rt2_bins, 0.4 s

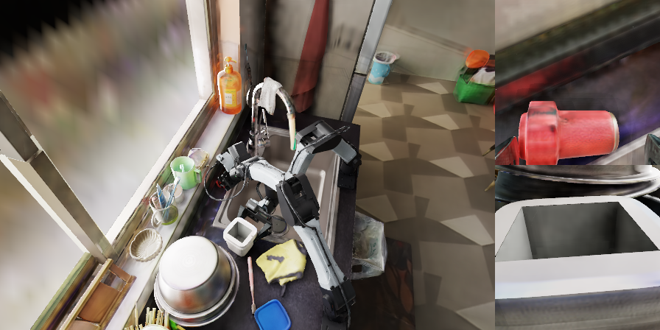R 334 138 59, 38 92 -14, 92 -38 -1, 89. L 485 -88 41, 57 -25 -78, -41 -91 0, 74. Camera 184 642 982, 19 -65 -74, -96 -28 0

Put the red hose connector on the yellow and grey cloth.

0 128 128 128 128 128 128 128 131 126 121 127 128 128 63
